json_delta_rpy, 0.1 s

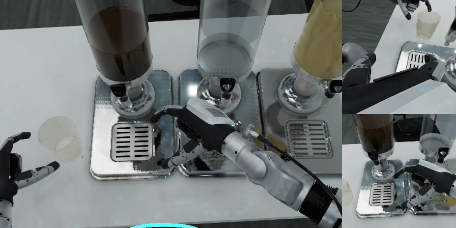R 298 26 160, -24 81 -54, 96 28 -2, 89, tips 12 83 174, 11 193 177, -1 112 104, -22 117 102, -41 127 102. L 302 308 89, 65 -69 -31, 72 69 0, 90, tips 13 85 167, 17 197 176, 17 112 102, 38 117 96, 57 126 94. Camera -1 -13 852, 46 3 -89, 1 -100 -3

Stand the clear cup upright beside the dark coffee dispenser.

{"right": {"grip": 1.00}, "left": {"position": {"x": -0.4, "y": 0.7, "z": 0.7}, "grip": 1.00}}
